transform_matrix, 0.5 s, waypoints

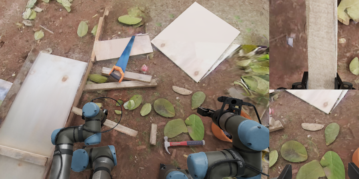R 373 -339 426, 49 2 -87, 0 -100 -2, 88. L 247 222 142, 0 0 -100, 99 -15 0, 41. Camera 124 -15 1135, 37 8 -93, 20 -98 0
right matrix: 0.873 0.005 0.489 0.373 -0.004 -1.000 0.016 -0.339 0.489 -0.016 -0.872 0.426; gripper: 0.088
left matrix: 0.153 0.988 0.003 0.247 0.988 -0.153 -0.004 0.222 -0.004 0.003 -1.000 0.142; gripper: 0.041

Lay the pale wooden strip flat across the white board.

left matrix: 0.105 0.994 -0.010 0.329 0.994 -0.105 -0.028 0.355 -0.028 -0.007 -1.000 0.183; gripper: 0.001
